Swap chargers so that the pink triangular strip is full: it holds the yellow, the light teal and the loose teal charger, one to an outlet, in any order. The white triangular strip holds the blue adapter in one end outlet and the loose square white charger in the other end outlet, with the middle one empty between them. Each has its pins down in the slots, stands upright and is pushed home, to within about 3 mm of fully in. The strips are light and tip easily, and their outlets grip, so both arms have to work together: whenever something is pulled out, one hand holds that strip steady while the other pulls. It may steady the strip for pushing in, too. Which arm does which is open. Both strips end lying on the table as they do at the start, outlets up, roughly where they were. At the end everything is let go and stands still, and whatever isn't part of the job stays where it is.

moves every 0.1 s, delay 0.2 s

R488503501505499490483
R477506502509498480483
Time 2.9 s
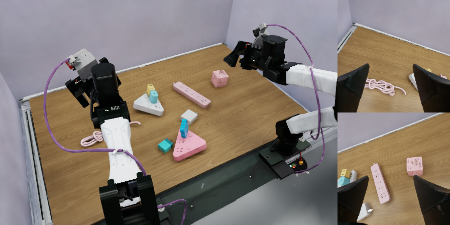C545 R571654482455520587586535537082 L444631415443508582579476557082

R456513496513493469460 L502501509495504499500
R447513494517492464460 L505502517490509499500
R439509492521489461460 L512502534484514497485
R435504492523488460465 L518498546481519496485
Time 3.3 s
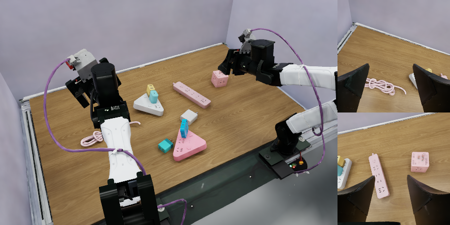C545 R560663477451529582587518546047 L444632416444511582579476557082

R434504493523488459476 L527507556477519494472
R433506492523487458490 L533514560475519492483
R433509491523486458500 L541528560473516493488
R434512489522486457500 L542537557472512494500
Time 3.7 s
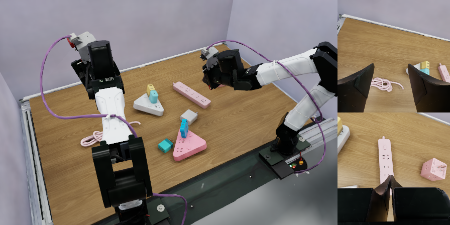C545 R537673469447540575572475564000 L447632432456529585585482550057

R434515487520486457500 L543544550472508497500
R434516487520485457500 L542547546472504499500
R438517488518487462500 L541550538474501503500
R444518489516488466500 L540553532475499505500
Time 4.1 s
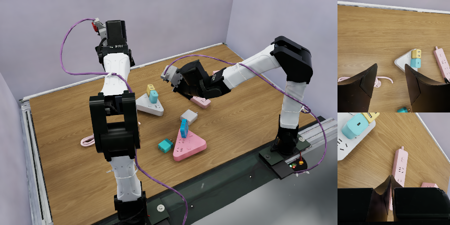C545 R512682463449548572540439569000 L461643453471554579591489540051

R459516495513492476500 L541556523477498508500
R470513499510495485500 L542556520478497510500
R487505504506499493500 L540556514481497512500
R494497507504502498500 L538554511484498513500
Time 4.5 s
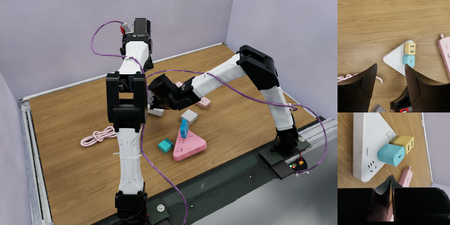C545 R494692458453554570509424564000 L476661467472571565593503537051

R496490506503503501500 L527548503488498511500
R496487506503503502500 L517540501492498509500
R497488506503503501500 L503518498497497506500
R497489506503503501500 L496500500501497503500
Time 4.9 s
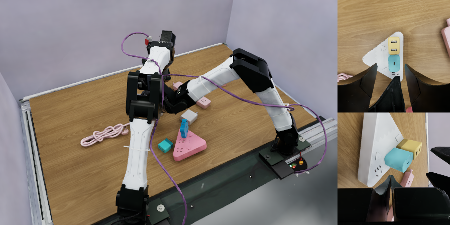C545 R492695458455555570504423563000 L491681472467578553593518532051

R497489506503503501500 L493491500502497502500
R498491505503502501500 L494491500502497502500
R500496503 L496491500502497502500
R502500502 L496491500502497502500
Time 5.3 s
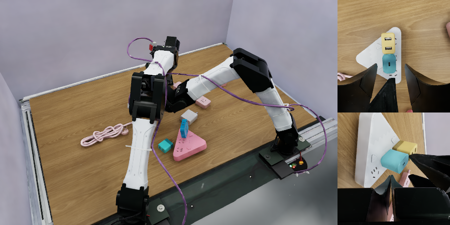C545 R491693458455553572506422562000 L492685472465579551593521531051

L495491500502497502500
L496491500502498501500
L497492500
L499493501
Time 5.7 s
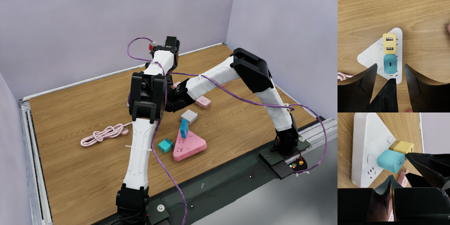C545 R491692459456552573507421561000 L491685472463578551592522532051

L499493501
L500494501
L500496500
L500497499
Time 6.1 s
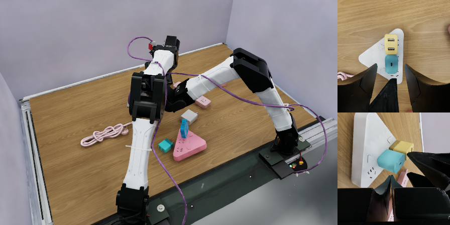C545 R491692459456552573506421561000 L491684472463578551592523533051

L500497499
L500497499
L500497499
L500498499
hold
L500502499
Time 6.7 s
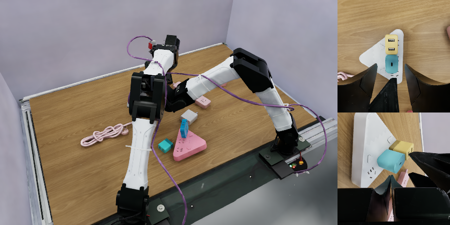C545 R491692459456552573506421561000 L491683472463577552592522533051

L500504499
L500505499
L500504500
L500503500
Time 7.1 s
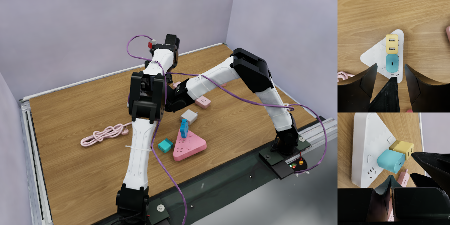C545 R491692459456552573506421561000 L491682472463577552592522533051

hold
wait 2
R501509499500502502500 L501502503503499501500
R502517499500503503500 L501502504505499501500
R502525499500503503500 L499509503505499501500
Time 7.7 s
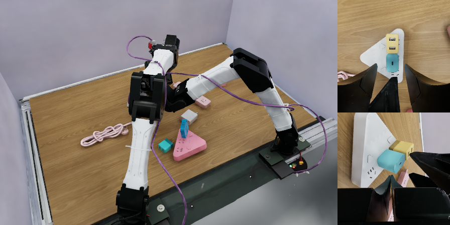C545 R491692459456552573506421561000 L491683471463577551592522533051

R502529499500503502500 L497511504505499501500
R499522499500503502500 L496512505505499500500
R496513499500503503500 L497514505504500500500
R496507499500503504500 L497512505503500500500
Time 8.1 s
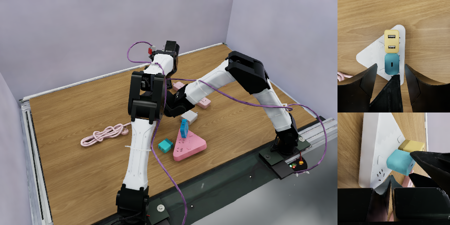C545 R492699459456553573506421561000 L490689470462578551592523533051

R496506499500502504500 L497509504
R496507498500502503500 L497501505503499500500
R497508497 L497498504
R499508497 L498494505
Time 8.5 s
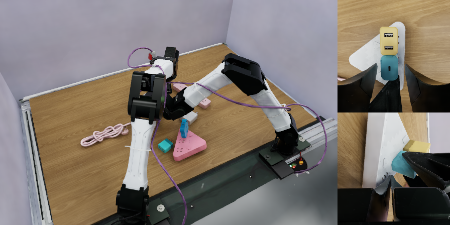C545 R491701459456551574508420560000 L490695469462578551592523533051

R499508496 L498494505
R499508496 L498494505
R500508496 L498494505
R499508496 L498494505
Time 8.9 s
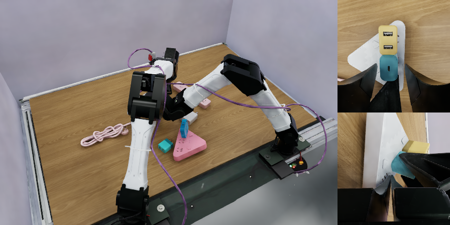C545 R491701460456549575510420559000 L490695469462578551592523533051

R499508496 L498494504
R500508496 L498494504
R500508496497499499500 L498495503
R500507497497499498500 L499496502
R500507497497499498500 L500497501
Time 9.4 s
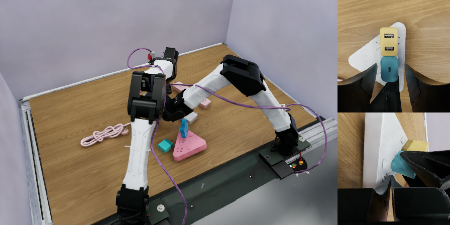C545 R491701460457548576512419558000 L490695470462577551591523534051

R500507497498499498500
R501507497498498498500
R501507497498498498500
R501507497498498498500
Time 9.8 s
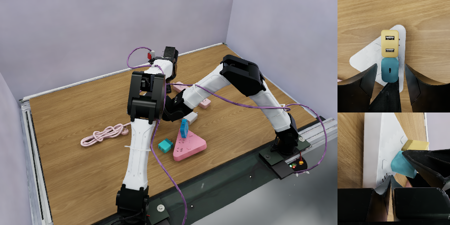C545 R490701460457548576512419558000 L489694470462576552591523534051

R501507497498498498500
R502511495496497496500 L500500499499500500464
R504515493495496494500 L500500499499500500464
R506522490493496492500 L500501499499500501474
R508530488492495490500 L500502499499500500488
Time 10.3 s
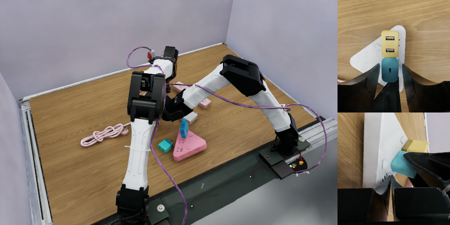C545 R490701460457548576513419558000 L489694471462576552591522534034

R510536486491494488500 L500502499499500500488
R512542484490493487500 L500501499499500500488
R514547482488493486500 L501497501500500500490
R516552481487492485500 L502493503502500500490
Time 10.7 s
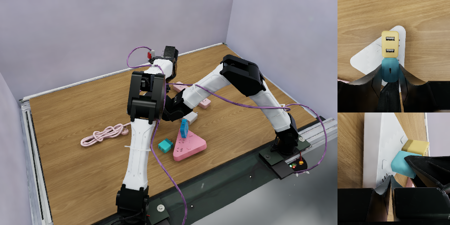C545 R490701460457549576513420558000 L489694471462576552591522534027

R515551481488492485500 L503488505
R515551481488492485500 L504484507504500500490
R515551481488492485500 L505480508505500500490
R516551482488492485500 L505482508505500500490
R516551482488492485500 L504482508505500500490
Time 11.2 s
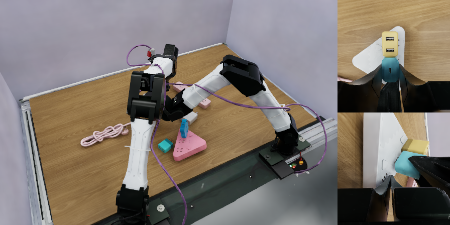C545 R490701460457549576513420558000 L489691471462576552591522534027

R516551482488492485500 L504479508505500500490
R516551482488492485500 L505478506505500500490
R516551482488492485500 L507477505504500500490
R516551482488492485500 L508476502503500500490
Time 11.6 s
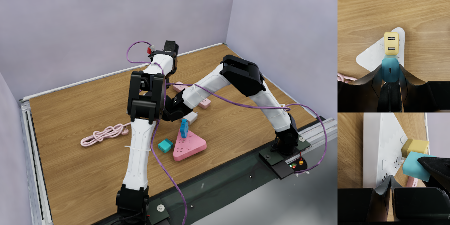C545 R490701460457549576513420558000 L490687471462576552591522534027

R516551482488492485500 L510475499502500500490
R516551481488492485500 L510481496500500500490
R516551482488492485500 L510487491497500501490
R516551482488492485500 L509495489496500501490
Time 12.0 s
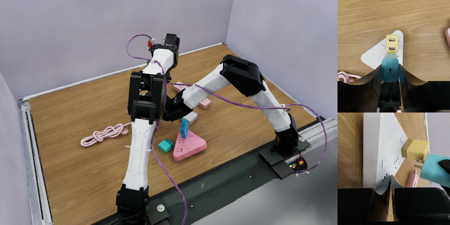C545 R490701460457549576513420558000 L491680472462575554591521535027

R516551482488492485500 L508501490496500501490
R516551481488492485500 L507508492495500501490
R516551481488492485500 L505509494496500501490
R516551482488492485500 L505508497
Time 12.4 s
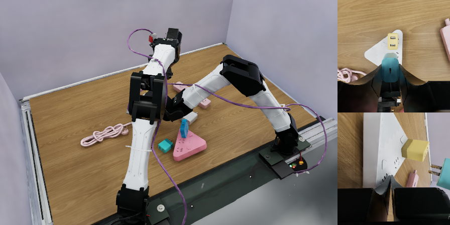C545 R490701460457549576513420558000 L492675470462575554591522535027

R516551482488492485500 L506513498
R516551481488492485500 L506514498
R516551482488492485500 L506513498
R516551482488492485500 L504513499
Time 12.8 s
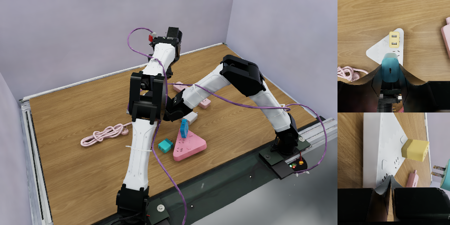C545 R490701460457549576513420558000 L492673470461575553591522535027

R516551482488492485500 L501513499
R516551482488492485500 L499512499
R516551482488492485500 L499509499
R516551481488492485500 L499505499
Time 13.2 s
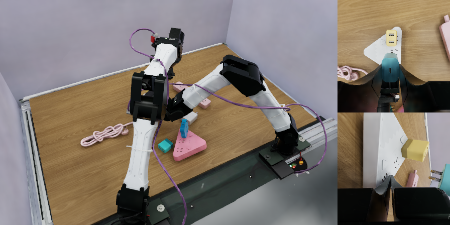C545 R490701460457549576513420558000 L493675469461576553591522534027

R516551481488492485500 L499502500
R516551482488492485500
R516551482488492485500
R516551482488492485500
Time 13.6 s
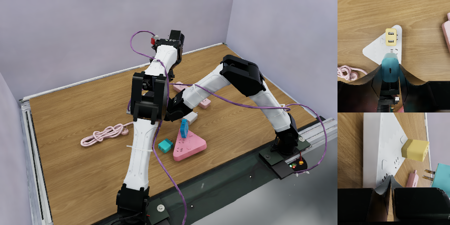C545 R490701460457549576513420558000 L493677469461576552591523534027

R516551481488492485500 L502487500501501500490
R516551482488492485500 L505474500501503499490
R510535486491494490500 L505456501506505499490
R505519491494496495500 L506442503511507498490
R500504495497497500500 L503428493516510498490
R495489500499499504500 L501407485522512497490
R490474504502500508500 L499389472528514496490
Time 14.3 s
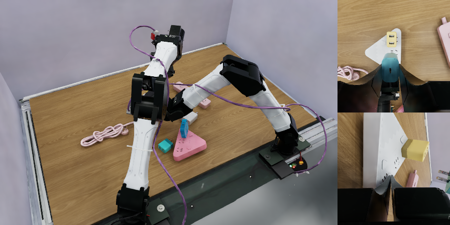C545 R490701460457549576513420558000 L494671470462575554591522534027

R485459509505502513500 L499379468534516495490
R491453511504502512500 L500390457535517496490
R496446512503501512500 L501405451534518497490
R503440515499500513500 L503429443532520498490
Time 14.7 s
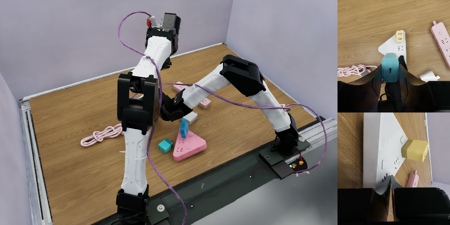C545 R490701459457548576513420559000 L491647458468564570594516529027

R508430516495500515500 L505443438531521499490
R516427520487500521514 L510466435529522499490
R521433522480500525513 L514480435527522498490
R528444518472500528535 L523505443521523495490
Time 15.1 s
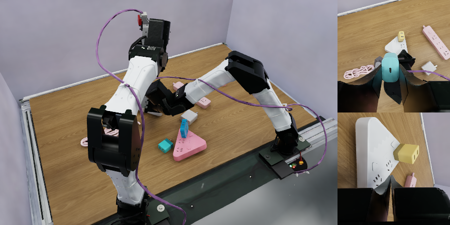C545 R489693461452549573518424563000 L487632435478545586598509519027

R531452512466499529524 L530524450514523493490
R535457501462499529540 L538544459502524491490
R537456493460499529528 L543558463493524491490
R540455484459499528540 L546564466483523490490
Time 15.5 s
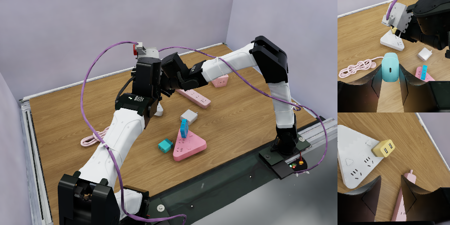C545 R497680468442554560536451579039 L490640413494534594600504504027

R542455478459499527523 L548571465476521490490
R546458471458499524514 L546567461470518490490
R549460467457499522500 L544564456467516490490
R552464463456499519500 L539548462470513490490
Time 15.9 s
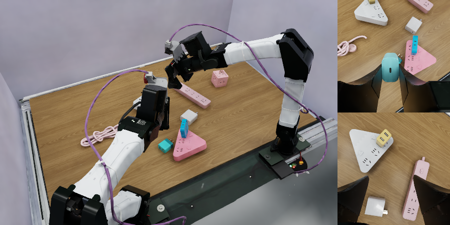C545 R510670467430559540548497588082 L500662402513550586599498486027

R555466461455499516500 L535535470473510491490
R554466462457499514500 L530519493483508492490
R552465465459500512500 L527506514492507493490
R545470471464500510500 L525499529499505493490
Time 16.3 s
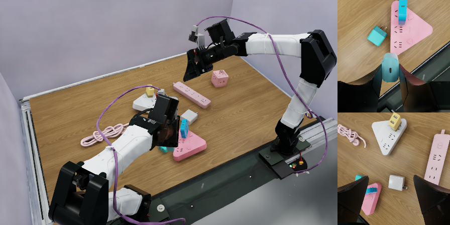C545 R526662462421559518549542576082 L509680392522573564597489479027

R540476476469501508500 L525494540504504492490
R526480483481500506500 L521498536506503492490
R516482490492499505500 L517503529505503493490
R507482493501497505500 L515497520505503493490
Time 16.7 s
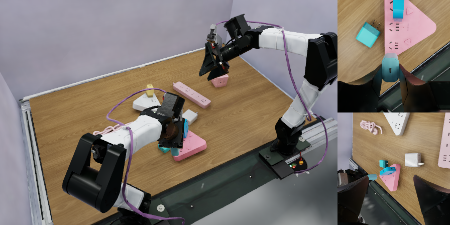C545 R539658458418558501551571549082 L513687396522580555597487479027

R504482496505497505500 L513493514505504494490
R503482498506497505500 L511490509504504494490
R503482500507498505500 L510490508504504495490
R503483500507498505500 L509490507503504495490
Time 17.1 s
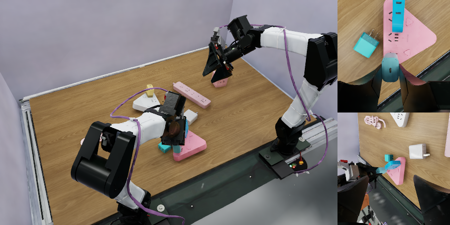C545 R541658456418557496551575543082 L514690400523579556597486479027

R503483501508498505500 L509491506503504495490
R502484501507498504500 L508491506503503496490
R501486500507498504500 L506492505503503497490
R500491501505498502500 L504493504503502498490
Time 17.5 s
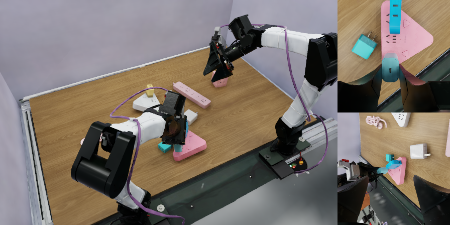C545 R542656455417556497549576543082 L515689401526578557596484478027

R500497501504499501500 L503494504
R499500502 L501495503
R500501502 L500496502
R500501502 L500497501
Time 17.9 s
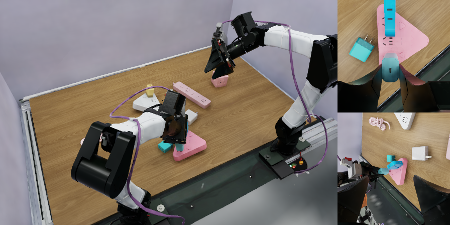C545 R542653455416554498547575547082 L517688402529577557595483476027

R500501502 L499498500
R500501502
R500501502
hold
